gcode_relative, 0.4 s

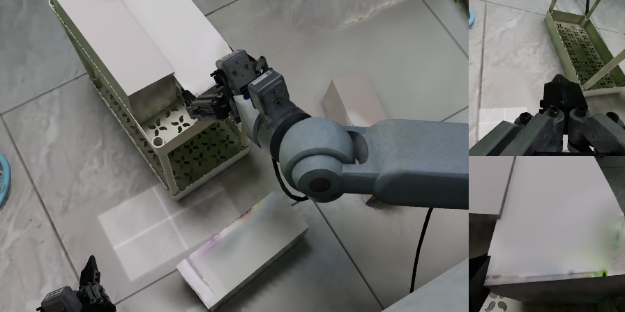R 529 -128 346, 85 9 -53, 10 -99 -1, 100. L 378 179 218, 81 -36 -47, -19 -91 38, 0. Camera 118 57 1185, 29 -17 -94, -50 -87 0

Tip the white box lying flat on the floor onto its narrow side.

T1 G91 G1 X-47.5 Y-2.8 Z20.9 A-0.1 B0.5 C1.6 S101.4
